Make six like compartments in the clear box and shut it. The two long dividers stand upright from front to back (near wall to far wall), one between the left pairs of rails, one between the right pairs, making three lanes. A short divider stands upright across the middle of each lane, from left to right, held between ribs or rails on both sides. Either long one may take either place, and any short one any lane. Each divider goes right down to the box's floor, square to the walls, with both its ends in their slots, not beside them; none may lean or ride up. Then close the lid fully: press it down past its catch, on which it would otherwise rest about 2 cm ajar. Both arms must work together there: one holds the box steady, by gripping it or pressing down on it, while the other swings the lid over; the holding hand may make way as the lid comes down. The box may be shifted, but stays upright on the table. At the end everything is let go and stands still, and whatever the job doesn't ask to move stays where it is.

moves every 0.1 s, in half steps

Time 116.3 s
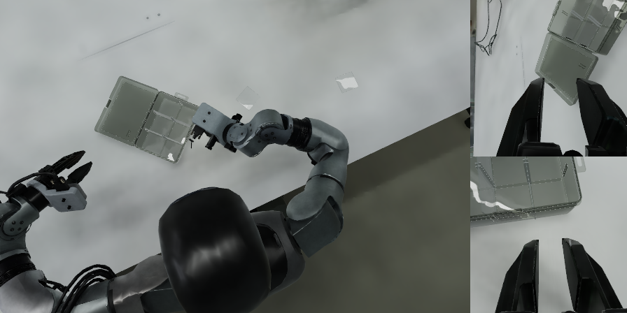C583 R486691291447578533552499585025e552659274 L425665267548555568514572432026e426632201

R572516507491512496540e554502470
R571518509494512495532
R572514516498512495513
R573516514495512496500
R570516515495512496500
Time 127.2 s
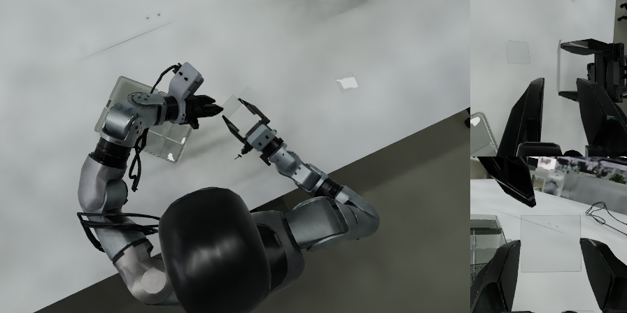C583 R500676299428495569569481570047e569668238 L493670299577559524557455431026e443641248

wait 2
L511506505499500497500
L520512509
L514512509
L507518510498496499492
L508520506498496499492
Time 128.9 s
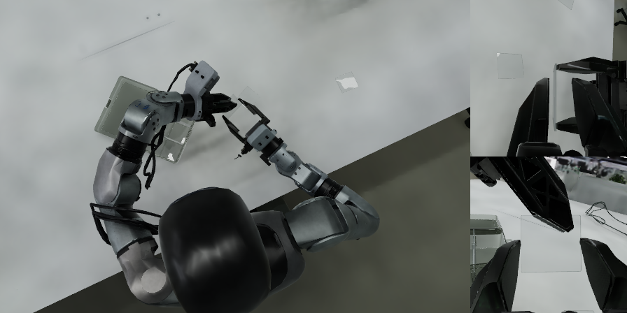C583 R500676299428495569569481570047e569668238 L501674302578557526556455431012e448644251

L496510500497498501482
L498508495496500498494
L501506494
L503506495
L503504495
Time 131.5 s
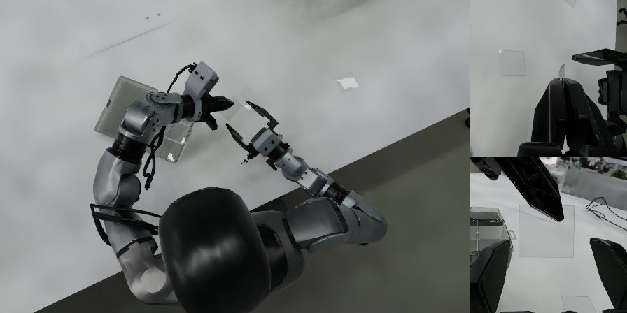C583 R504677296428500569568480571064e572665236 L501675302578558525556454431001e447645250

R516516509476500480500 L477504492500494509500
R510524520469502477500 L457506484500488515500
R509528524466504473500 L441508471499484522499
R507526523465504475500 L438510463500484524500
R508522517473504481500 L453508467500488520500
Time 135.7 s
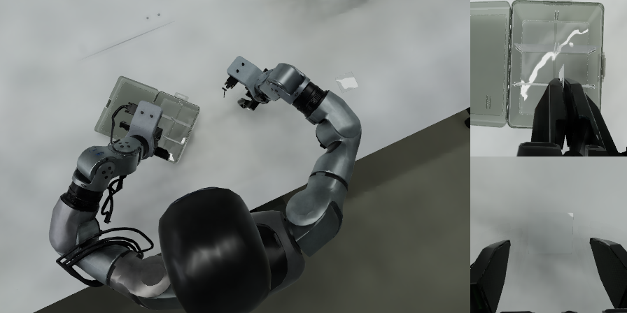C583 R511699315474594520562501578064e552646280 L458686288520585548593500463001e430646230

L504500511
L502500514
L498498514502500501500
L496498514
L498498514
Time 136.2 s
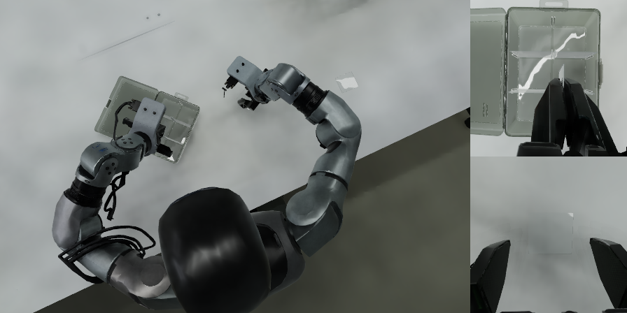C583 R511699315474594520562501578064e552646280 L459686290521585548592499462001e431646232

L499496517
L498496514502500501499
L496498514
L498498514
L499496517504502502500
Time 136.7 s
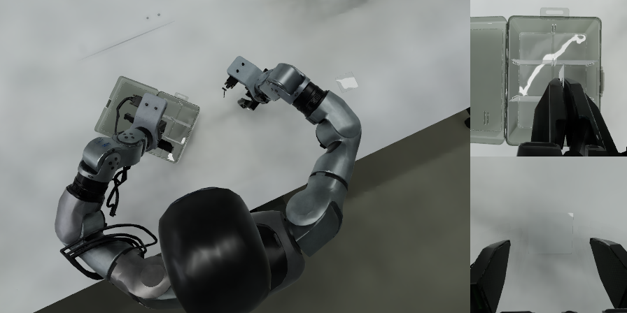C583 R511699315474594520562501578064e552646280 L460686292521585548592499461001e432646234

L499496517
L499496517
L498496514
L497496512
L497496512
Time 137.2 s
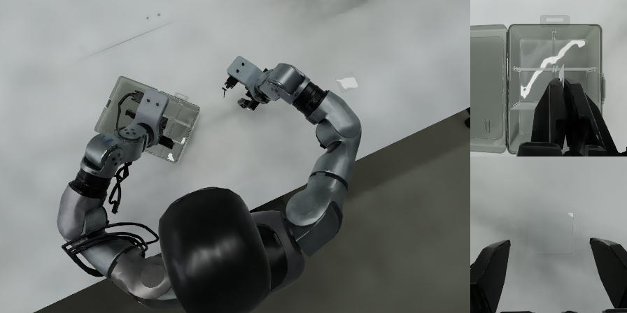C583 R511699315474594520562501578064e552646280 L460686294522585549592500460001e433646236

L498500510
L497504507
L497506507
L497508503
L497510503
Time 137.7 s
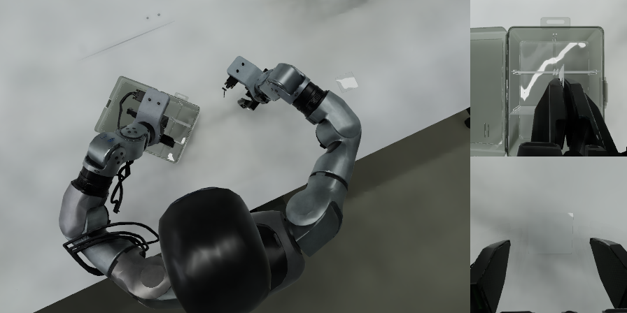C583 R511699315474594520562501578064e552646280 L460687295522584549592500460001e433646236

L497510503
L497506503
L497500503
hold
hold
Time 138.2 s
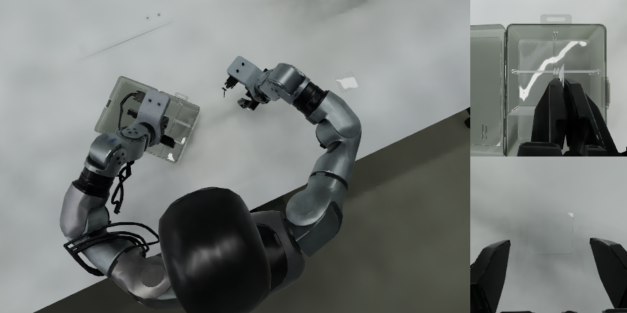C583 R511699315474594520562501578064e552646280 L460689295522584549592500460001e433647236

L497498503
L497498503
hold
L499494502503500499500
L499488502
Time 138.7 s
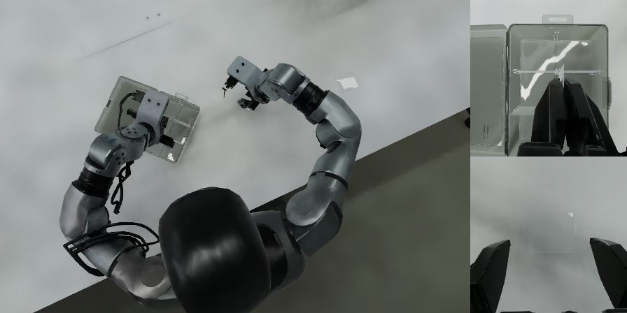C583 R511699315474594520562501578064e552646280 L460688295521584550592500461001e433647236

L499484502503502499500
L502486501
L503488499
L503488499
L503492499
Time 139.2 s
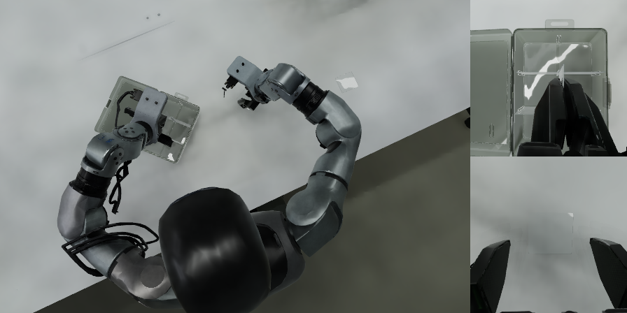C583 R511699315474594520562501578064e552646280 L459686296521584550592501460001e433646236

L503500499
L503506499
L503510499
L503512499
L503512499
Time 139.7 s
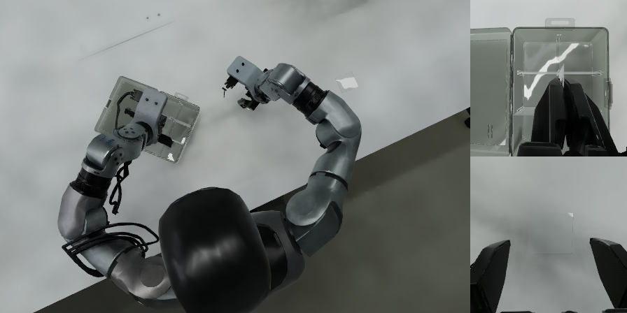C583 R511699315474594520562501578064e552646280 L459687296522584550592500460001e432646235

L504508500
L504504500
L505502498
L503502497
L503502497
L503502497
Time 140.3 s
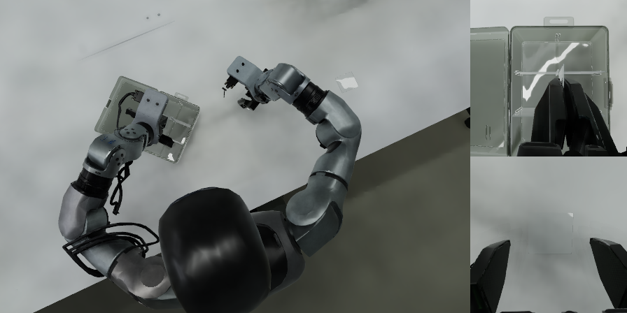C583 R511699315474594520562501578064e552646280 L460688296522584550592500460001e433647235

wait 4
L499502502
L500504500
L500506500
L500506500
L499506502
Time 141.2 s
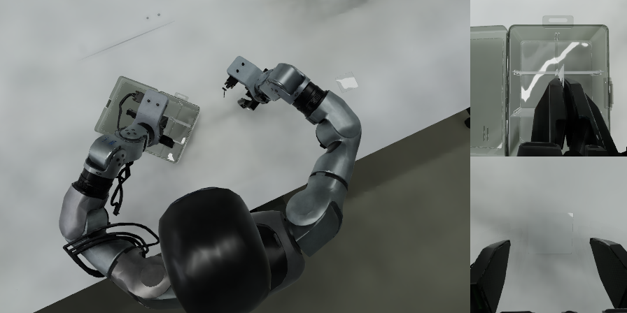C583 R511699315474594520562501578064e552646280 L460689295522584550592500460001e433647235

L500508500
L500508500
L500508500
L500508500
L500508500
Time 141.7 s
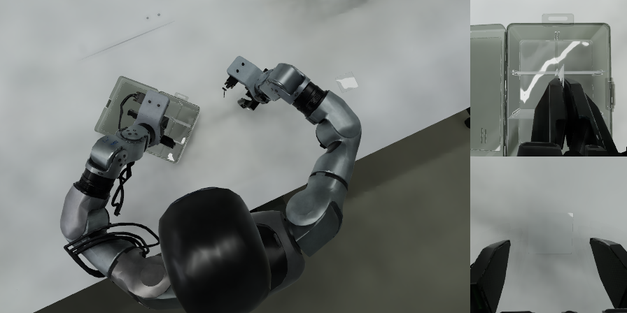C583 R511699315474594520562501578064e552646280 L460690295522583550592500460001e433648235

L500508500
L500508500
L498512499
L498512499502500501499
L498514499
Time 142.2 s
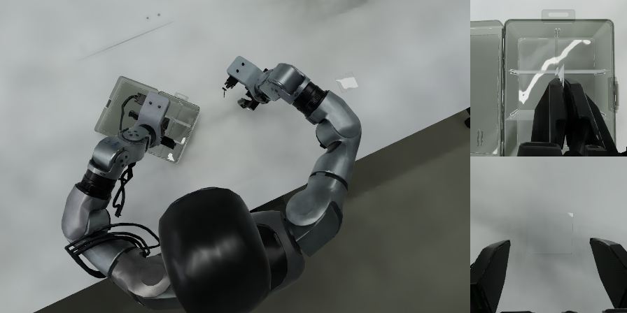C583 R511699315474594520562501578064e552646280 L460692295522583551592500460001e433649234

L500514500503502499500
L497512501
L497512501
L496512498502500501499
L496514498
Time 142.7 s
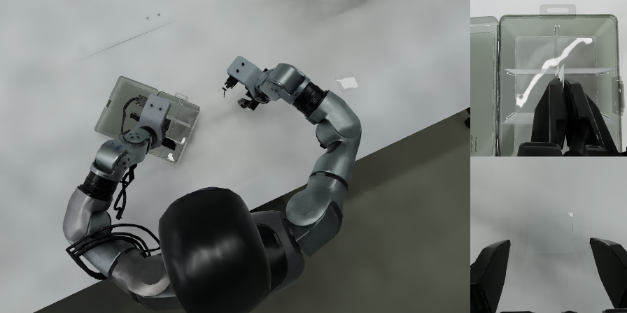C583 R511699315474594520562501578064e552646280 L460695295523582552591500459001e433651233

L498514499504500500499
L497514501
L500512500
L497512501
L498514499503500499500
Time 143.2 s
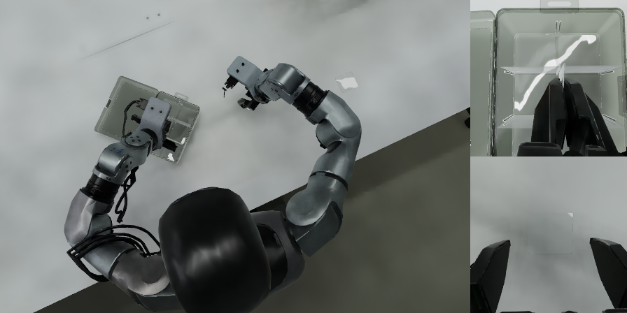C583 R511699315474594520562501578064e552646280 L460698295524581553591500460001e433652232

L498514499
L498512499
L497510501
L498510499
L498510499
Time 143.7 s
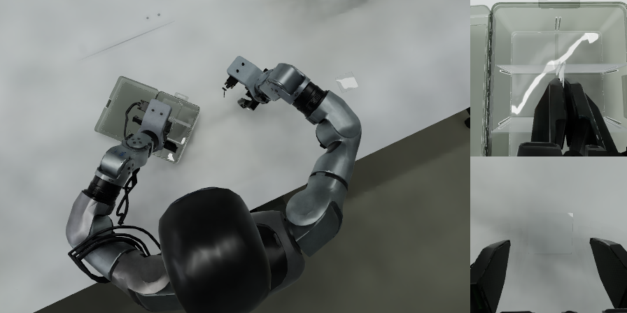C583 R511699315474594520562501578064e552646280 L460700295524580554591500459001e433654231

L498510499
L498510499
L497510501
L498508499
L498504499
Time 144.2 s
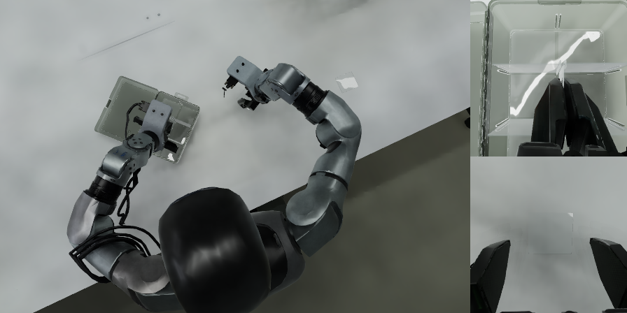C583 R511699315474594520562501578064e552646280 L460701295524580554591500459001e433654231

L496504498
L498504499
L498504499
L496502498
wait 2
R503510499 L498500499500500500517
R503520499 L500500500500500500517
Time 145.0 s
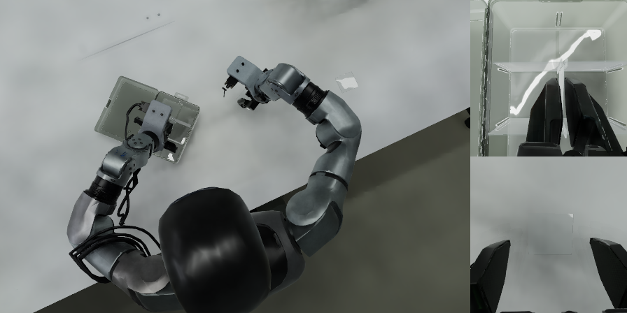C583 R511699315473594521562501578064e552646280 L460701295524581554591500459011e433654231

R505540498501500498500 L500500500500500500512
R510554498
R508550497 L500492500
R505540498 L500484500
R503526497 L502472501
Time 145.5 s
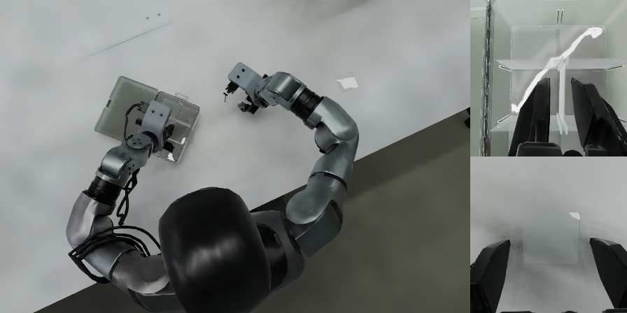C583 R511707315473594521563500578064e552649279 L459701295524581553591500459017e433654231

R505518498 L504462502
R505512498 L504464502
R504512495 L504470502
R503510495 L504474502
R503510495 L502480501
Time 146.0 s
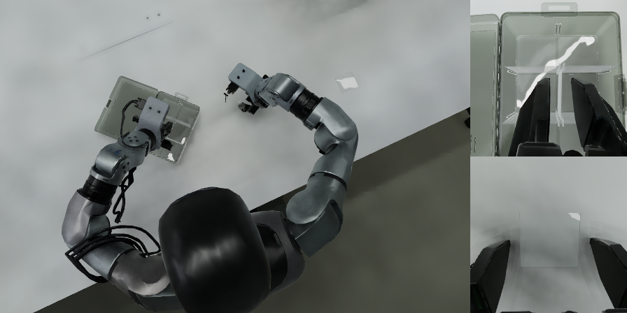C583 R512708315473594522563500578064e552650279 L459695295524581553591500459017e432651232

R503508495 L504482502
R504508495 L504482502
R504506495 L504480502
R502504496 L504478502
L501482503
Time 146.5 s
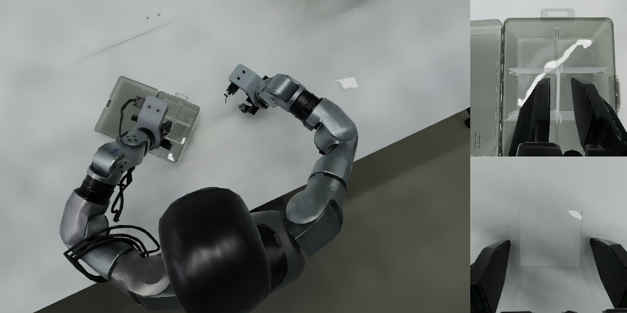C583 R512709315474594521563500578064e552650279 L460693295524581553591500459017e432650232

L501486503
L501492503
L504492502
L504492502
L504492502
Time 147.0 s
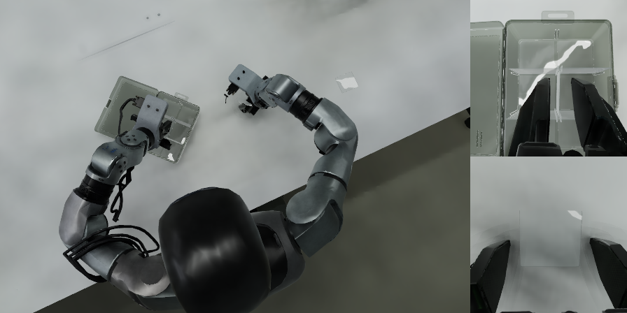C583 R512709315474594521563500578064e552650279 L460692295524581554591500459017e432649232

L501494503
hold
hold
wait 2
R501502498503500499500
hold
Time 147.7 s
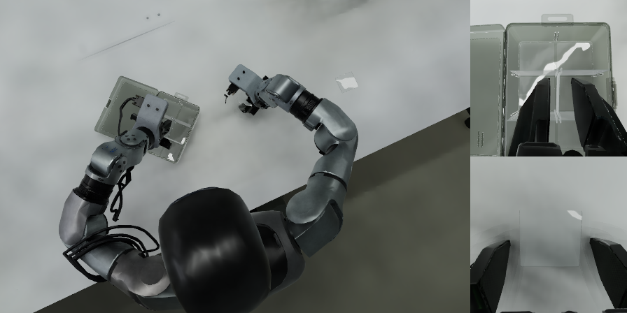C583 R512709315474594522563499578064e552650279 L460691295524581554591500459017e432649232

R499502497501500498460
R499502497498500499460
R504502500498502499460
R503502499500500500460
R503500499501500498460
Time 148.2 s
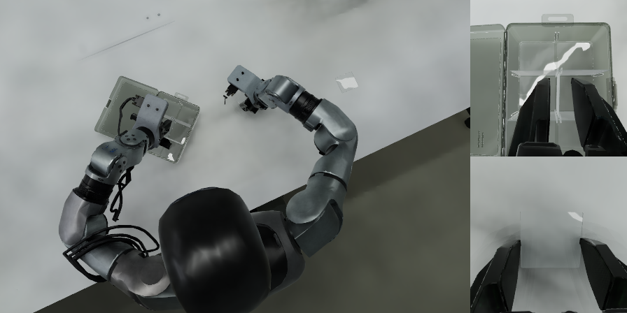C583 R511709314473594522562500578047e552651279 L460691295524581554591500459017e432649232

R504500500501500498460
R504502500
R504502500
R504502500
R504502500
R504502500
R504502500
R504502500
hold
R503494499 L508492502497502497509
R503484499 L514484502496504494509
R498468499503500503490 L533464504489510486500
R487450500508498510490 L548452505481514478500
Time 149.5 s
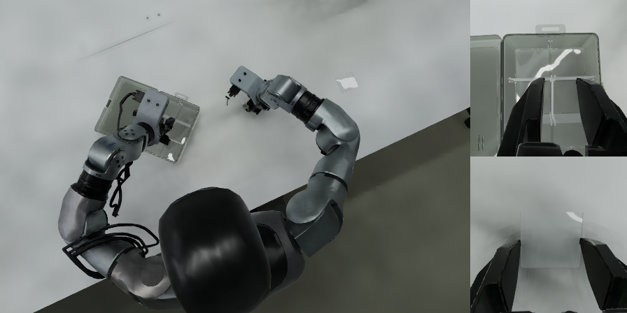C583 R513708314476594522562498578047e553650278 L463686297530581551590495456026e433646235

R470444499516496523490 L555442505476516476500
R461446493522496530490 L554446503474516475500
R464456497518496528490 L538466500478512481500
R459452499522496530490 L536468499478510481500
R459450499524496533490 L540458503479512479500
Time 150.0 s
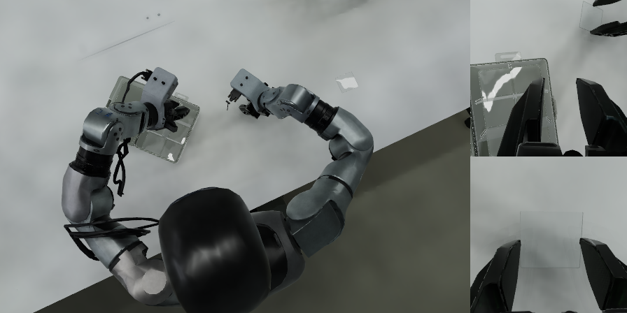C583 R510701311462587531561499579047e560651274 L474674299549580535581473448026e439637245

R464458497522496530490 L531464503483510484500
R459450499525496531490 L527478504482508487500
R457446498528496535490 L533482504482508487500
R456442495533496539490 L530490507486506491500
R453438496536494541490 L515504507491502496500
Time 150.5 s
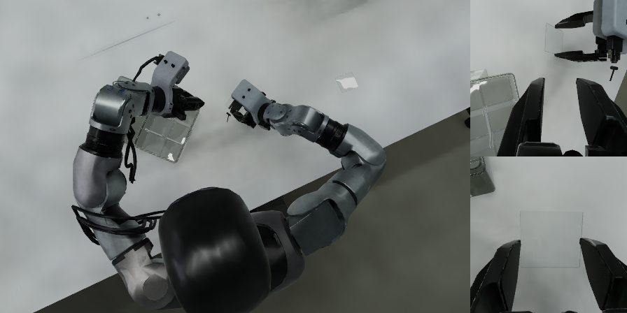C583 R504696307443571541560501580047e567654267 L482668300560577522574458447026e446630251

R455434497536494541490 L505508504
R454434494536494541490 L501504503
R455434492536494541490 L497502501
R456436491536496541490
R461438489534494540490
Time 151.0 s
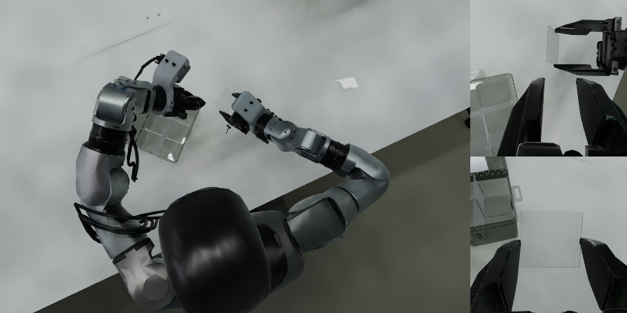C583 R497686304428543554559499581047e570658259 L483668300560577521573457447026e447630251

R465446486530494536490 Le497488497
R472456489525494527490 Le497486497
R476462491520496523490
R482470492518496519490 L502504501
R484472491515496516490
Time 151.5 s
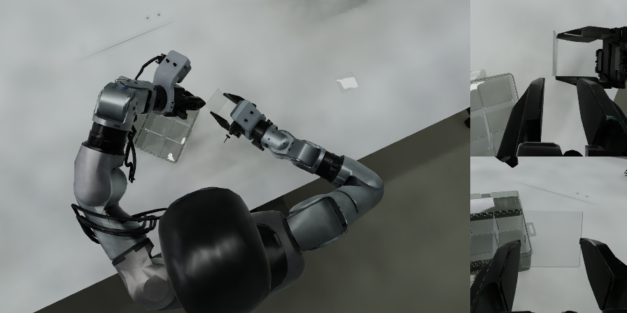C583 R492680303421522557558498581047e569663254 L483668300560578521573458446026e447629251

R486476491514496513490
R486476491512496512490
R490482493508498510490
R491482491508498510490
R489482491508498510490
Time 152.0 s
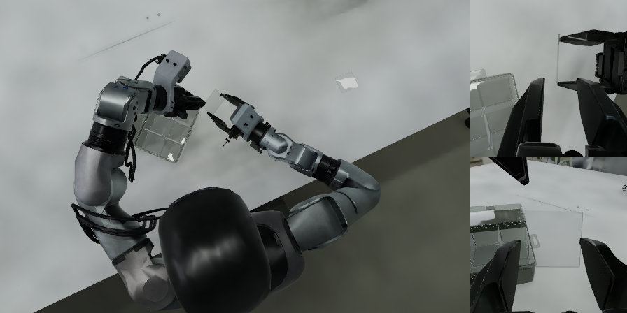C583 R490678301419513558558496581047e568665252 L483669300560578521573458447026e448629251

R489482491508496510490
R492484494506496507490
R494488495504498506490
R495490496e496506494
R495488496
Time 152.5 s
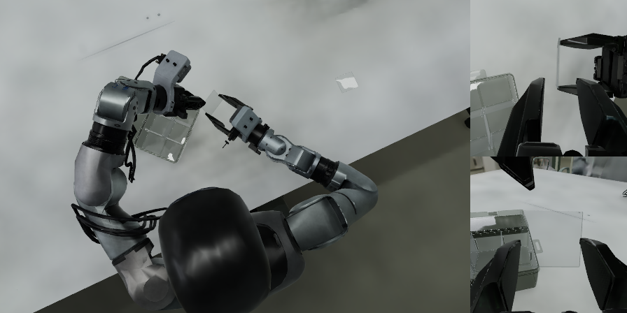C583 R489677301419510558558497582047e567666252 L483668301560578521573458447026e448628251

R496488498
R496488498
R496492498
R498494499
hold
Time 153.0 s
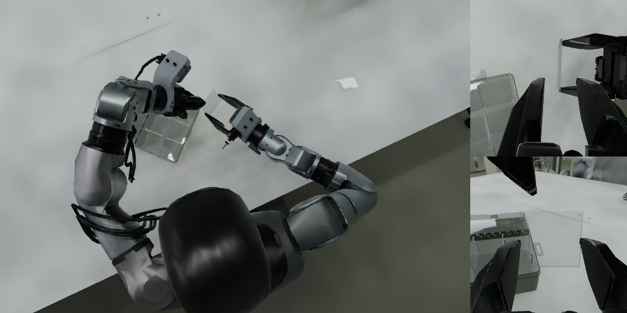C583 R489676301419508557557496582047e567666251 L483668301560578521573458447026e448629251

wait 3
L509510504
L518518508501498498500
L515516507
L515514507501498498492
L516514508501500498492
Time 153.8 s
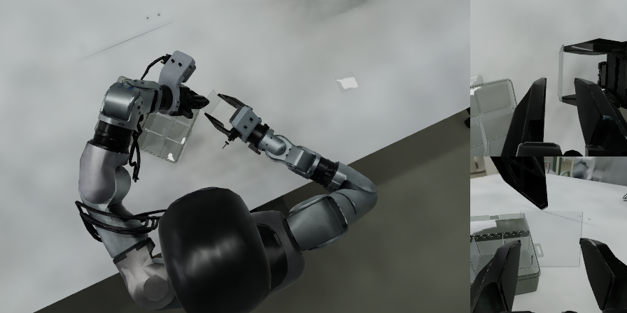C583 R489676301418508557557496582047e567666251 L485671302560577522574458447021e449630252

L517516506501500498495
L513514506
L514512504
L514510504
L512510503
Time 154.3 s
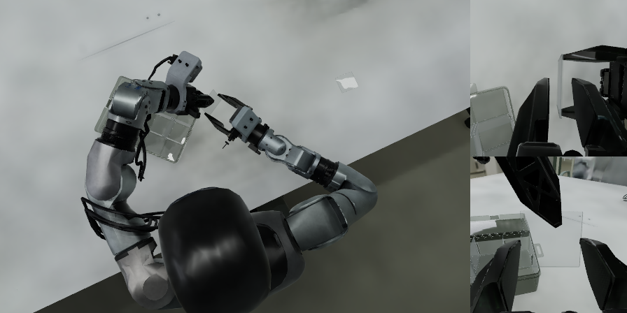C583 R489676301418508557557496582047e567666251 L488673303560577522574458447018e450632253

L510510502
L508512502
L506508501
L504506500
L504504500500500500482
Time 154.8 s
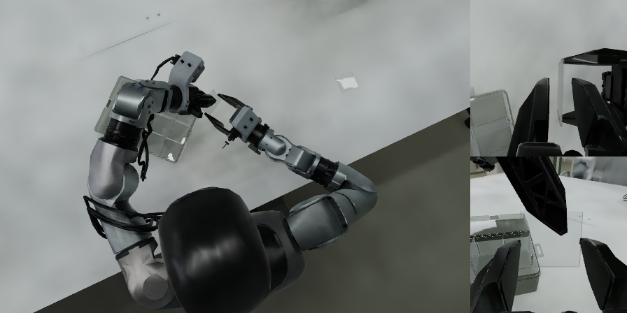C583 R489676301418508557557496582047e567666251 L489675303560577523574458447012e451633254

L504504500498500499482
L504502500498500499494
L505502498
L503502497
L503502497
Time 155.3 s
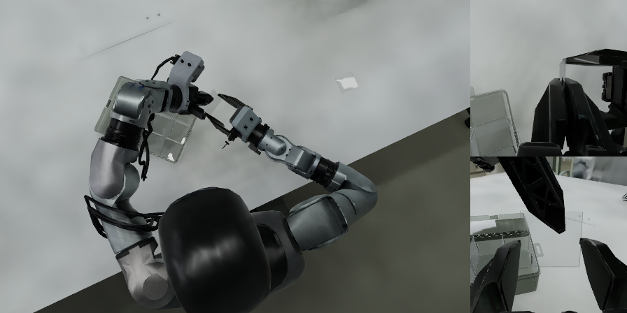C583 R489676301419508557557496582047e567666251 L489675304560577523574458448001e451633254

hold
hold
hold
hold
R500500500500498500518
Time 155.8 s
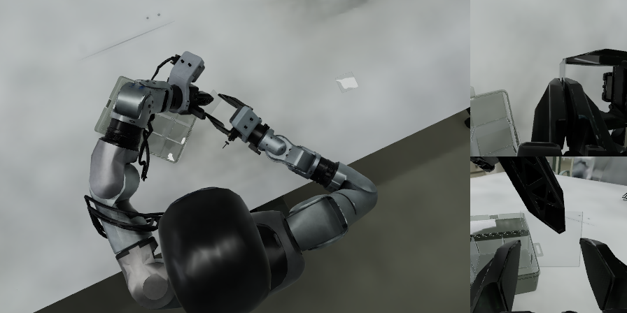C583 R489676301419508557557496582048e567666251 L489675304560577523574458447001e451633254

R498498499500498500518
R500500500500500500515
R501502503 L495498502
L497498503
L497498503
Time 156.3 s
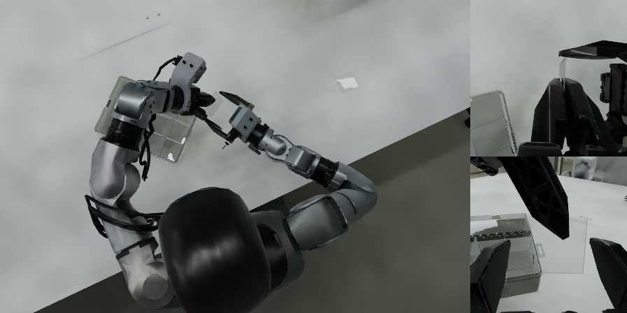C583 R489676300418508557556496582064e567666251 L490675303560577522573457447001e451633254

L495498502
R500500500 L497498503
R501500498
R516500490
R530500483
R546500486495510502500 L498502499
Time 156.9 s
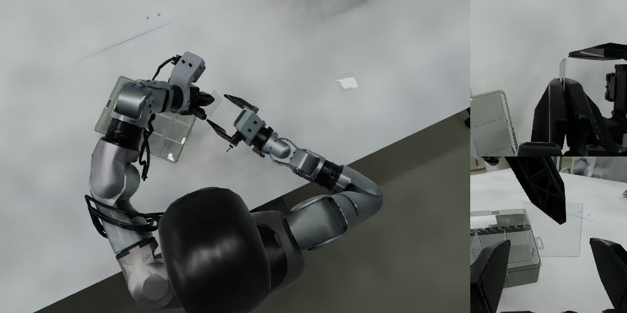C583 R492677298419510557557497582064e570664249 L489675303560577522574457447001e451633253

R553496496491520505500 L496502498501500503499
R558502509484530506500 L474506495506494511499
R559506521480536506500 L454510490509490519499
R559510525478538505500 L440512481509486524499
R560514523477538503500 L437512480511486529499
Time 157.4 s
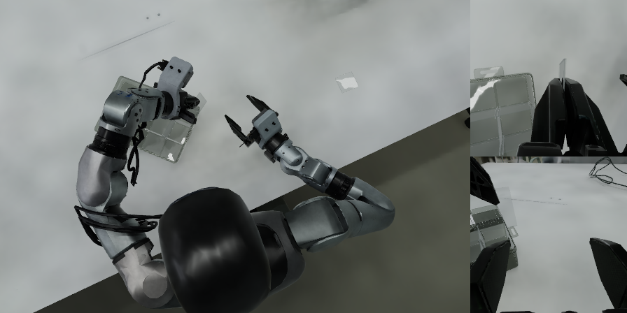C583 R505678301434516573575508566064e574662242 L478677302546583531583472452001e445634250

R539510516484526501500 L461506484508492521499
R539512516483526503500 L461506484508492521499
R549516518481532502500 L446510484511488525499
R541514512486526502500 L456508486507490519499
R542512513483526503500 L465508490508492517499
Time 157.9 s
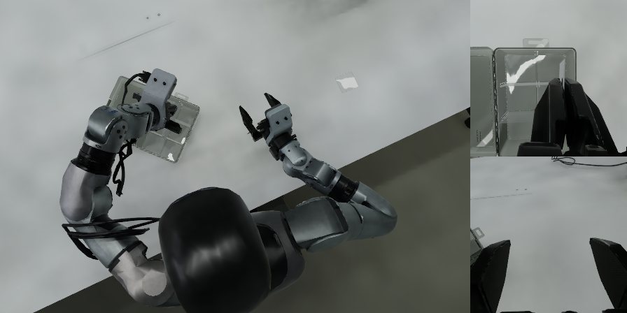C583 R514680305450524583586516548064e574661240 L466679299527588539591491459001e438636245

R550516516480532504500 L461510493509490519499
R561520520476538504500 L472516503509492515499
R563520520475540502500 L493518515506496507499
R563520520475540502500 L503522517
R561520520474540503500 L498530510
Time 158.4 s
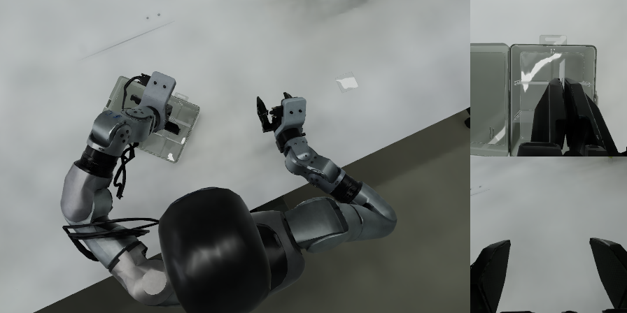C583 R526683309473537589595524519064e574661239 L463683300518588543592500462001e438638244

R563520520476542504500 L497526505
R565520521474542503500 L498520504
R568522520474542503500 L499510502
R566522519474540503500 L500506500
R569522518475542502500
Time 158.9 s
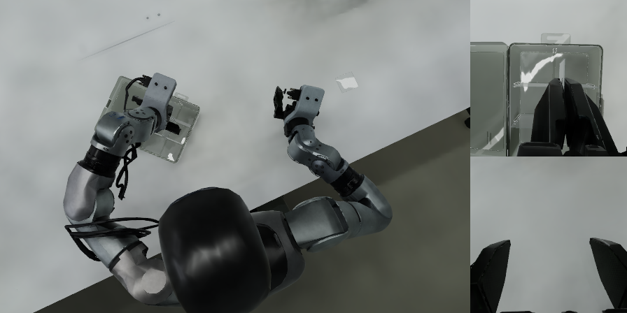C583 R538687313498552585595528485064e573663243 L463686301518588544593500462001e438640244

R568522520475542502500e488510521
R569522518475542502500
R569522518474542503500
R569522517472542503500
R569520517472542503500
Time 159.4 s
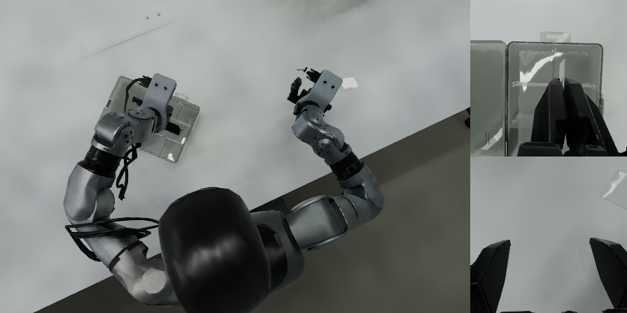C583 R551691318520567571585524453064e570664249 L463686300518588543593499462001e438640244

R569520517474542503500
R572522516475542502500e480506535
R572522516475544502500e476506537
R570520515474544503500
R571520513472542503500
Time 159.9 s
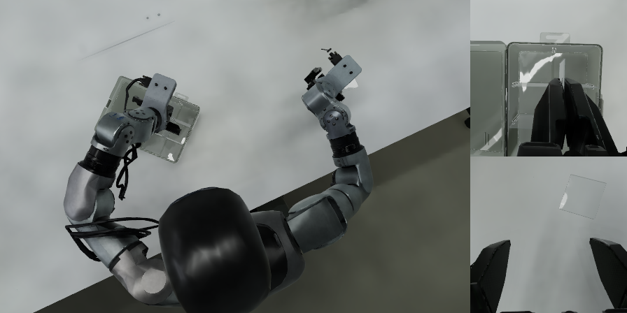C583 R564694322537579549566515426064e565664258 L463686300518588543593499462001e438640244

R566520510475540502500
R548516505482528501500e477496531
R540514503484524501500e477498527
R540508505487522499500
R541506506488522497500
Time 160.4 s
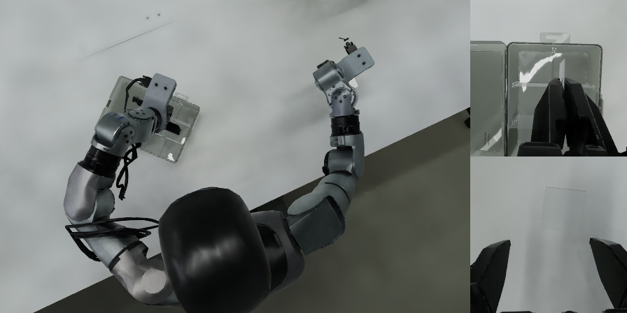C583 R571697325541585532550508414064e561662265 L463686300518588543593499462001e438640244

R537506502490518498500
R530504503492514498500
R520502500495508497500
R517502501496506498500
R516500503496508498500e487494514
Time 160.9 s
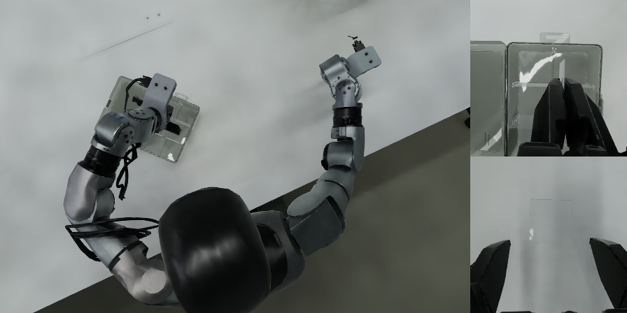C583 R575699325544587523543503410064e560660269 L463686300518588543593499462001e438640244

R517500506495508497500e484492519
R520500505495510497500
R520500500495508497500
R515498500
R508496502
